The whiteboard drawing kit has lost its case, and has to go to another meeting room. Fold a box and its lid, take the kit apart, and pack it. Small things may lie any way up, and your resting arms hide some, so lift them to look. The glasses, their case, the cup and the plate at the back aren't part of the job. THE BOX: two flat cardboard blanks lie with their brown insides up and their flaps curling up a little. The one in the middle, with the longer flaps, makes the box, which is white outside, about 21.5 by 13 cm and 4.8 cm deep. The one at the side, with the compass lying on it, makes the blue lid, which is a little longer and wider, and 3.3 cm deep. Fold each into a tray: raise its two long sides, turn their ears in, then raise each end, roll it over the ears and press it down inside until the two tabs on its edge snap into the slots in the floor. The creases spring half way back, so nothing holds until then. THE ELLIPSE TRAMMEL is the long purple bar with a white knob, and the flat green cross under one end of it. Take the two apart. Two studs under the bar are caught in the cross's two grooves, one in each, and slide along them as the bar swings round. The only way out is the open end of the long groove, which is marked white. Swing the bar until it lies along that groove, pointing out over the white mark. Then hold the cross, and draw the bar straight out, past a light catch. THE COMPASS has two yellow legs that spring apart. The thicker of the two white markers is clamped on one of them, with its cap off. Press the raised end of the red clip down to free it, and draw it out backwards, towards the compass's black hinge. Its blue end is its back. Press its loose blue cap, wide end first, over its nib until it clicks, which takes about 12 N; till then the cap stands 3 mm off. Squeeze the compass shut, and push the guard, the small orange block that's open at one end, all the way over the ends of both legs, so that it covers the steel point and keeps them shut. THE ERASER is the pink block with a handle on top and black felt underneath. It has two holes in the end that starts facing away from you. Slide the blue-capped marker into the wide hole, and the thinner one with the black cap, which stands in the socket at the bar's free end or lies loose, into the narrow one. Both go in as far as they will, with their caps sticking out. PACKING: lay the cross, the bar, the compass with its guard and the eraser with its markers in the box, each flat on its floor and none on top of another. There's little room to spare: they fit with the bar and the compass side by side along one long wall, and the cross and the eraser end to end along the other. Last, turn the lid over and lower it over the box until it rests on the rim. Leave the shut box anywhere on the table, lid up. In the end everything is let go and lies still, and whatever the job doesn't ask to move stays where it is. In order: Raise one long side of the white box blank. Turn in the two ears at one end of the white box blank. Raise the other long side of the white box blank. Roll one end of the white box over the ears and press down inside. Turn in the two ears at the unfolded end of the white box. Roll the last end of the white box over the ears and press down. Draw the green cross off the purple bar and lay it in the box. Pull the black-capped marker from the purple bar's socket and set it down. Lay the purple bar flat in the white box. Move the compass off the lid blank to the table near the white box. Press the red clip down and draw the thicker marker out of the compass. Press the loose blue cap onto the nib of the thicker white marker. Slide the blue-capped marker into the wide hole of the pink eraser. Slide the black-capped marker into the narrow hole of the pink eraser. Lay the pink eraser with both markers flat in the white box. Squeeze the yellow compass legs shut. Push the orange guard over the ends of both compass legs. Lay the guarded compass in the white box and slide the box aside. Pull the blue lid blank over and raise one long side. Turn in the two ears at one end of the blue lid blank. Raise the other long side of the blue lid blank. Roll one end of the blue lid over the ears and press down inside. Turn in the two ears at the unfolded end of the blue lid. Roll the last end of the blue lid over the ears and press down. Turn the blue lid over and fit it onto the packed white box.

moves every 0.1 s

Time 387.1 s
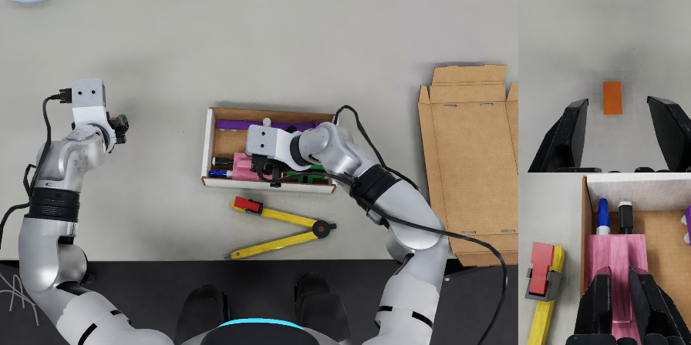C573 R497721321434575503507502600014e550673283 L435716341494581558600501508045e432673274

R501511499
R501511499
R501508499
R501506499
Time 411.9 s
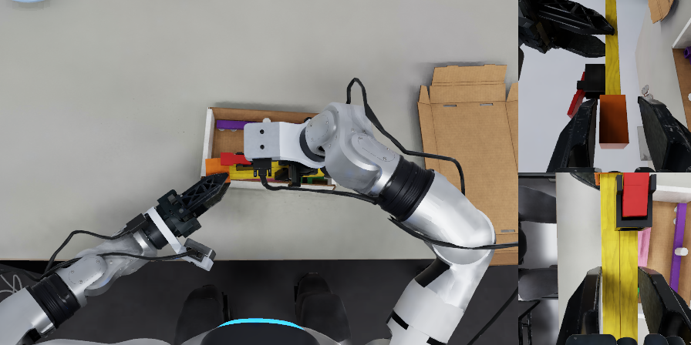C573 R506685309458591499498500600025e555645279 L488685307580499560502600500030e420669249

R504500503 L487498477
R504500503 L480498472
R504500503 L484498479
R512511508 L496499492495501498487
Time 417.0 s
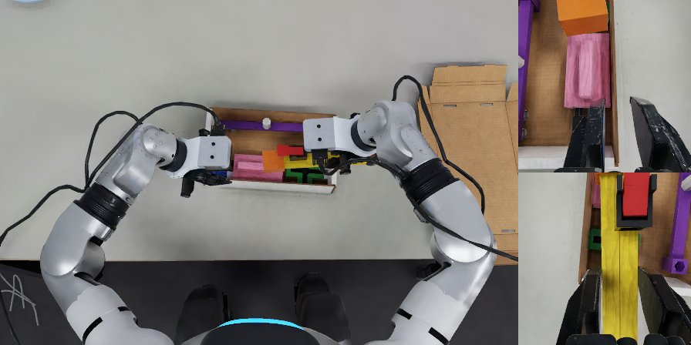C573 R527710321459591499496499600025e561660279 L488715316565576496493501400018e437677277

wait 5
L501507499
L502513499500501500500
L502515499
L501512500
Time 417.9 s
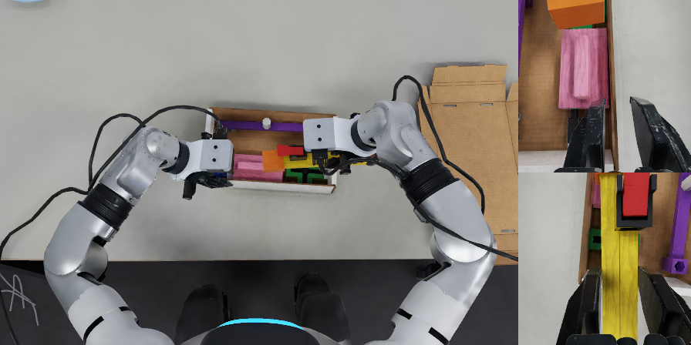C573 R527710321459591499496499600025e561660279 L488719316565576495492500400018e438679277

L500510500
L500507500
L500507500
L500508499
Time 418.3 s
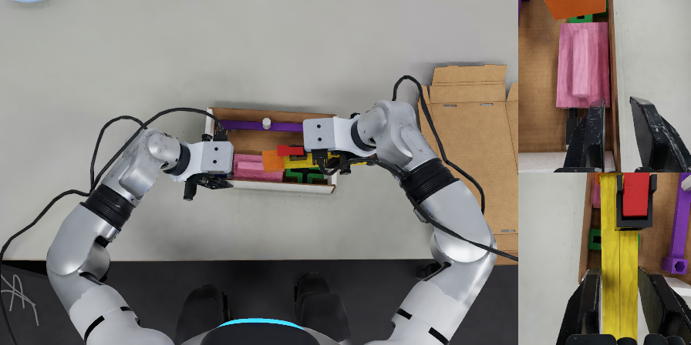C573 R527710321459591499496499600025e561660279 L488721316565576495492500400018e438680277

L501507499
L501507499
L500508500
L500507499
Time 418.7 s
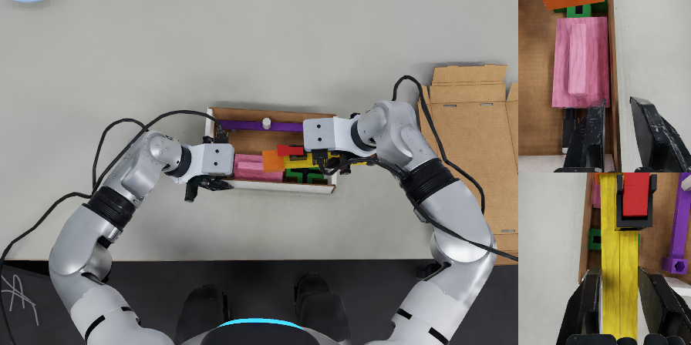C573 R527710321459591499496499600025e561660279 L488723316565576495492500400018e439681277

L500504499500501500482
L500502499500501500482
L500501499500500500495
hold
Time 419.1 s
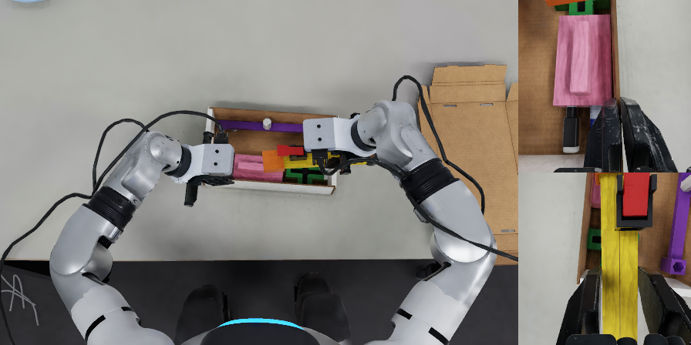C573 R527710321459591499496499600025e561660279 L488724316565576495492501400002e439681277

hold
L500501499
L500502499
L500502499
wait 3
L500501498
L500501498
L500501498
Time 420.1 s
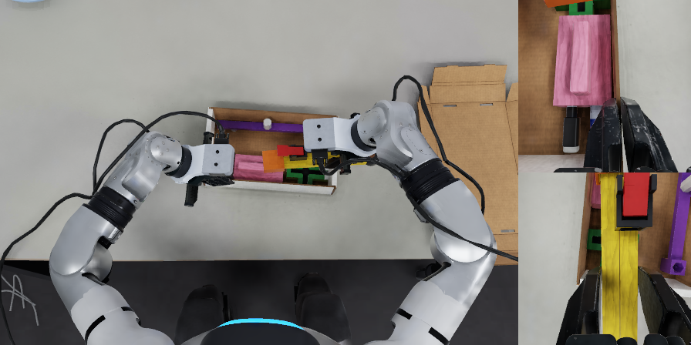C573 R527710321459591499496499600025e561660279 L488724316565576496492501400002e439681277

hold
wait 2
L496501490500498500499
L493501480500496500499
L492500472499495500499
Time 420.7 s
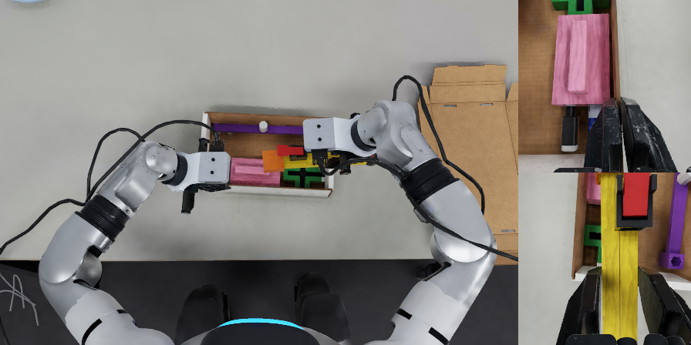C573 R527710321459591499496499600025e561660279 L487724314565576499494504400002e436681274

L494500470498496500499
R486501499 L495500469498496499499
R472503498 L495499469499496499499
R462504498 L498499479499497499499
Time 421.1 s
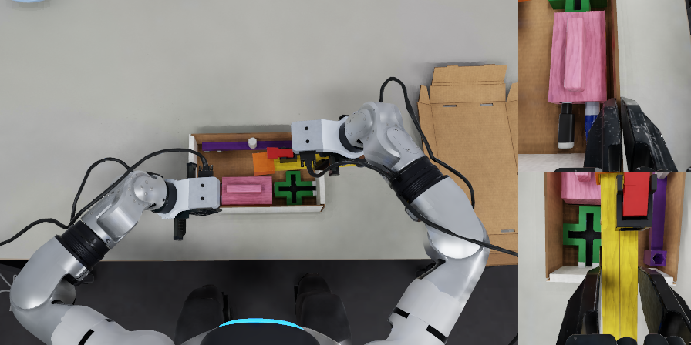C573 R521711320460592498495500600025e558661280 L483724303564577503501503400002e428679266

R461503499 L501499490
R475500500 L502499498
R479499501
R478499502
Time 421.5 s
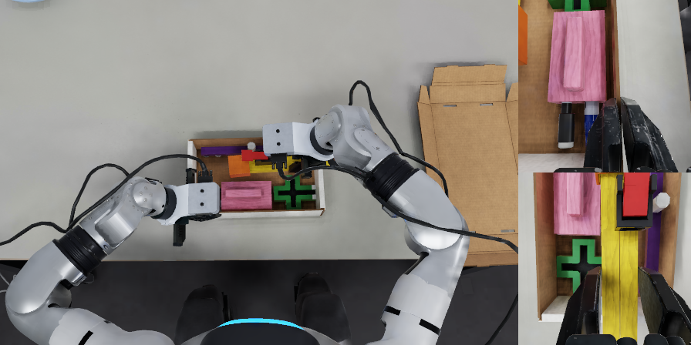C573 R511713320460592498495500600025e553661283 L483724302564577503502503400002e427678265

R475499501
R485498502
R488498502
R488498502
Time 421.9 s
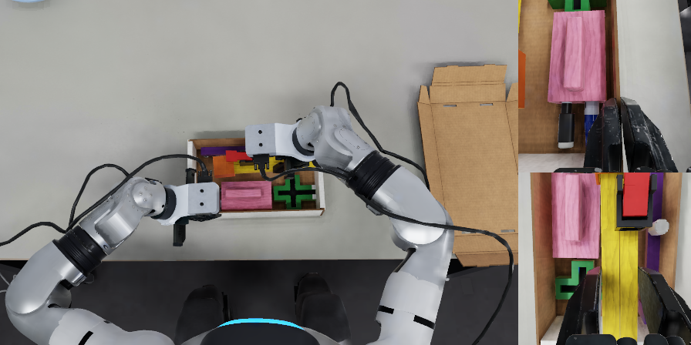C573 R505714320460592498495500600025e549662285 L483724302564576503502503400002e427678265

R486498501
R489498502
R490498502
R490497502
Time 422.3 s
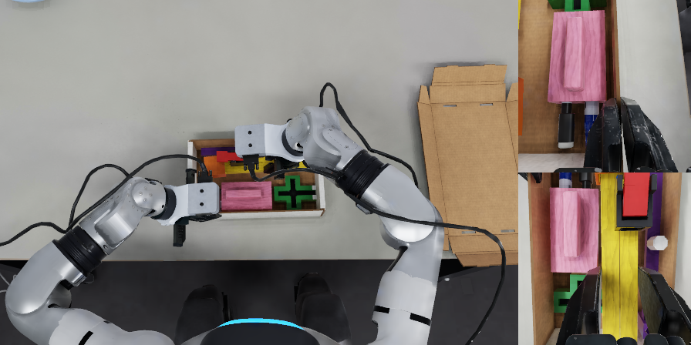C573 R502714320460592498495500600025e546663285 L483724302565576503502502400002e427678265

R489497501
R490497501
R494497502
R497497502
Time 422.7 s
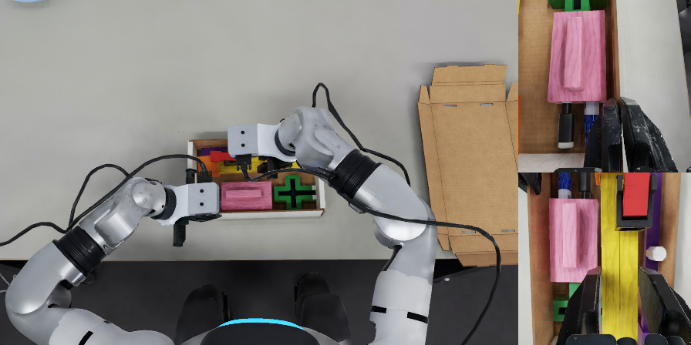C573 R500714320460592498496500600025e544663286 L483724302565576503502502400002e427678264

R498497501
R497497501
R497497501
R497497501
R498497501
R498497501
R497497500
R497497500
R498497500
R498497501
R498497501
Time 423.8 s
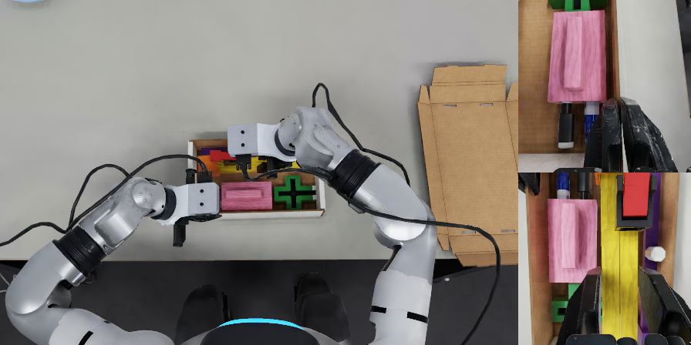C573 R500714320460592499496500600025e544663286 L483724302565576503502502400002e427678264

R498497501
R498497501
R498497501
R498497501
R498497501
R498497501
R498497500
R498498500
R498498500
R498498500
R498498500
R498498500
R496498502500498503490
R493498503500496505490
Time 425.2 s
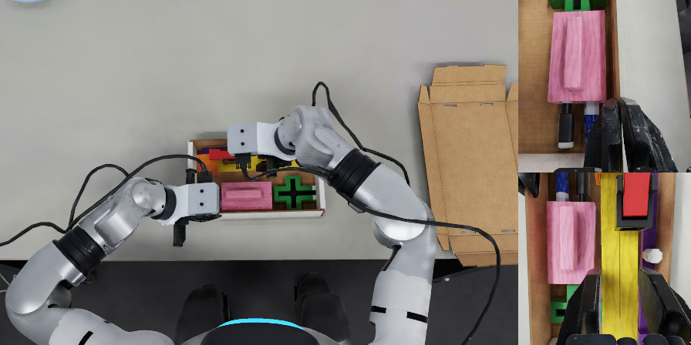C573 R499714321458591499495499600025e544663286 L483724302565576503502502400002e427678264

R492498504500496506490
R495502503500497506490
R496505503500498506490
R497504501500498504490
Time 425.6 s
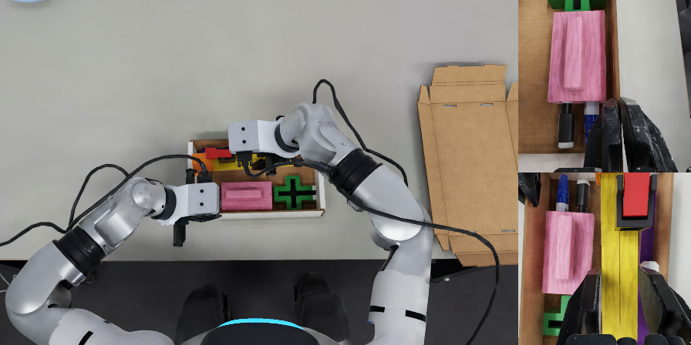C573 R497715322452587497492499600025e543665286 L483724302565576503502502400002e427678264

R498504502501499504490
R499506500501499504490
R500506500500500504490
R502505502
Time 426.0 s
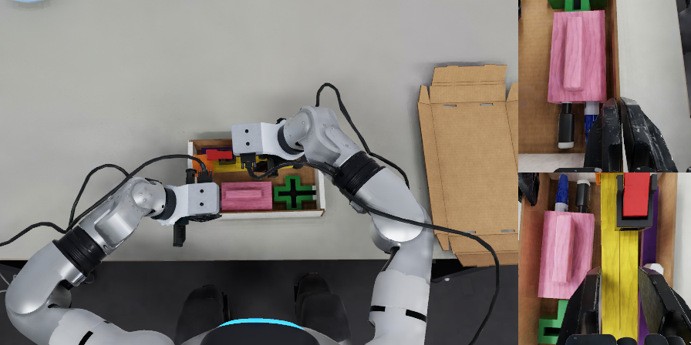C573 R497717322448585496491499600025e544667286 L483724302565576503502502400002e427678264

R503505502
R504505502
R503505501
R504507501501500498490
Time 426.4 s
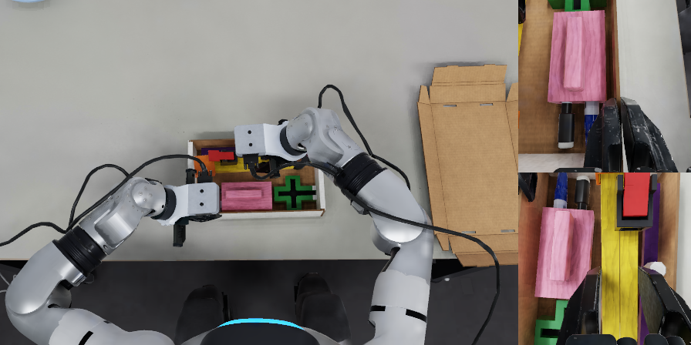C573 R498718322447585496491499600025e544668285 L483724302565576503502502400002e427678264

R504507501
R503508501501500496490
R501509500500500496490
R501509500500500496490
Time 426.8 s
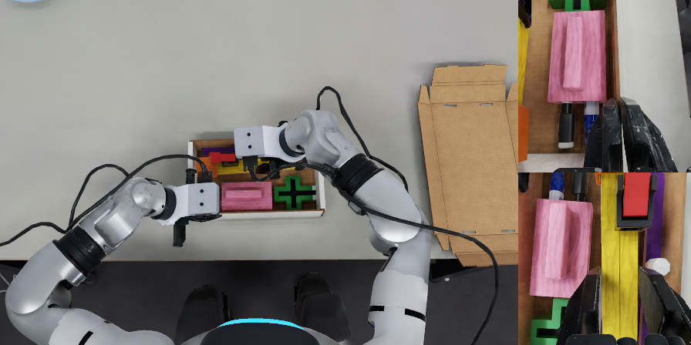C573 R498721322450586496491499600025e543669285 L483724302565576503502502400002e427678264

R501509501500500495490
R501509501501500494490
R501508501501501494490
R501507501501501494490
